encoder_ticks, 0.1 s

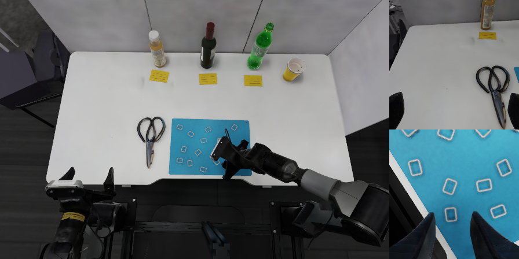R joints 51 89 -44 1 36 -12, 187 -77 99, 14 24 -96, 87 -49 0, 33. L joints -3 1 -29 6 62 -1, 112 327 263, 86 6 -51, 3 -100 -6, 100. Camera 40 47 912, 30 -1 -95, 2 -100 1
2630,3061,1545,2055,2453,1915,33,2012,2062,1715,2115,2754,2033,100

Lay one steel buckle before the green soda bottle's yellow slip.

2717,3218,1465,2054,2398,1900,32,2012,2062,1715,2115,2754,2033,100
